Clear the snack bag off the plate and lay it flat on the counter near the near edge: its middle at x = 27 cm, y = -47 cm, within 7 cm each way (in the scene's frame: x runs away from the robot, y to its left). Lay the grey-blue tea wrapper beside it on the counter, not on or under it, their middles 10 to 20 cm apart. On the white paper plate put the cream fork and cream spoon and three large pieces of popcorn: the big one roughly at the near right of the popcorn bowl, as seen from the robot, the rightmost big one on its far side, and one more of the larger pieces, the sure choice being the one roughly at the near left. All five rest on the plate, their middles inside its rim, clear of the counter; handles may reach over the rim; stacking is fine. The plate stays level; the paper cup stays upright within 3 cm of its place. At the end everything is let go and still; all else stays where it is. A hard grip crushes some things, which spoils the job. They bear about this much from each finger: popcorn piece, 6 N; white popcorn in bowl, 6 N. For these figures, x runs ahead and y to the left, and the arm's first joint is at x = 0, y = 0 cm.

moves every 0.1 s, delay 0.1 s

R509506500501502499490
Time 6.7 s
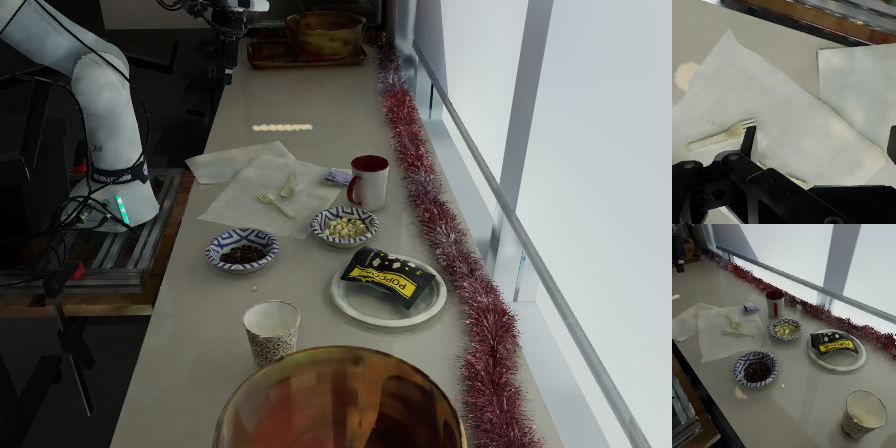C532 R431621597484597484466510594087e331534562

R518511501501504499490
R537524502503508497493
R554535501503512497500
R566543501504515497500
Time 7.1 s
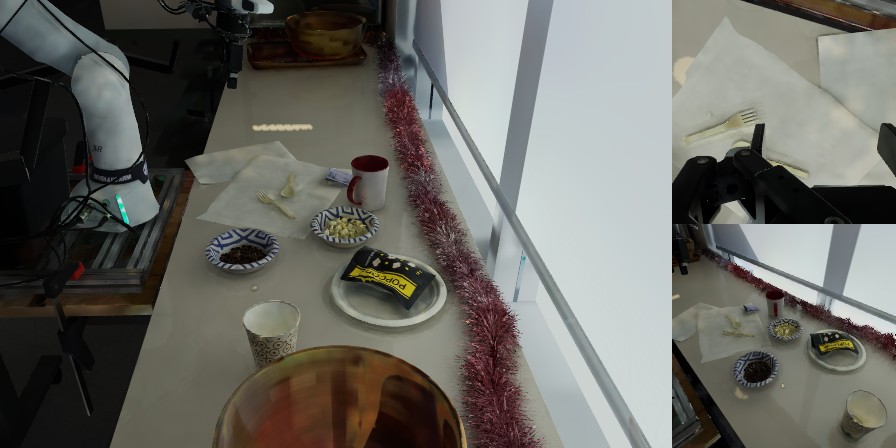C532 R436624597487598486470510595077e335533564

R572548500504516498500
R575549501504517498500
R578547503503517497500
R580546504503516496500
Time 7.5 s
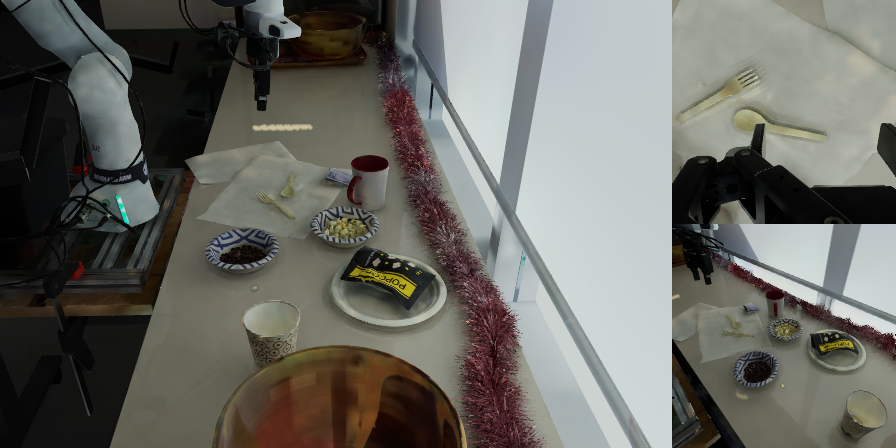C532 R454637597490599493485506599077e353526570

R580545504503516496500
R580546503502516496500
R580548503502516496500
R578551502502515496500
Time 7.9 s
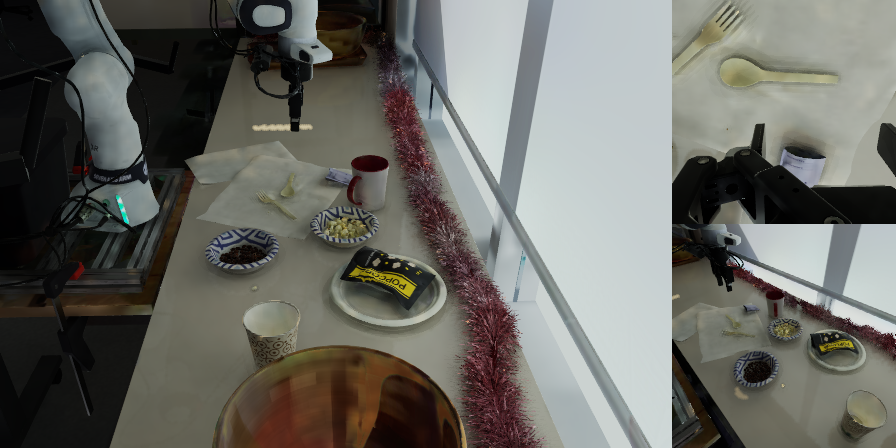C532 R478652598495600498502502600077e381525573

R575555503502514495500
R557551501501511497500
R541546501500507498500
R526530500500504499500
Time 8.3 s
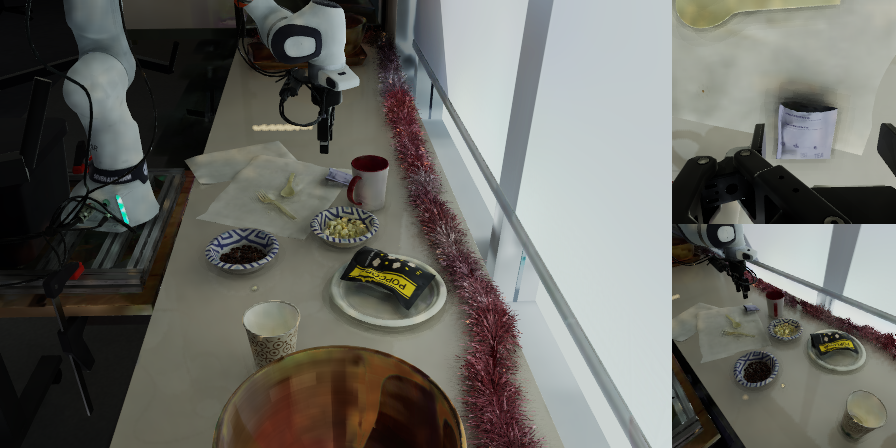C532 R492665599499600501513500599077e400529573

R517514500
R512502499
R509496497
R507495497
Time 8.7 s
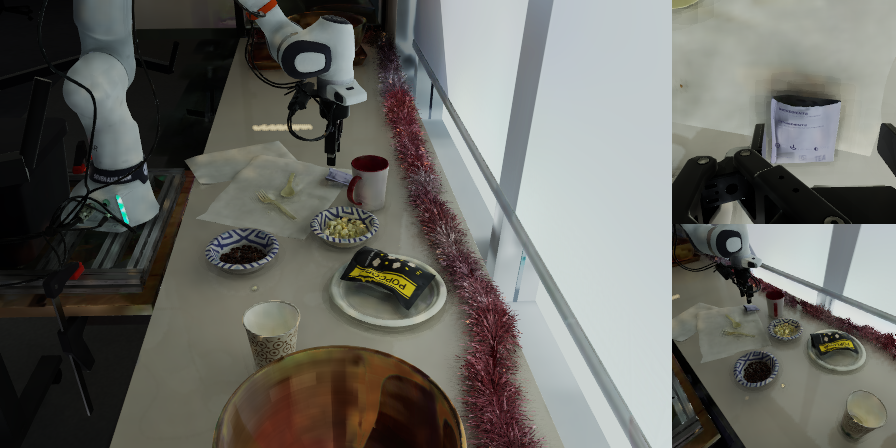C532 R497672600498600501515499599077e408532573

R505497497
R502498497
R501499497
R500500498
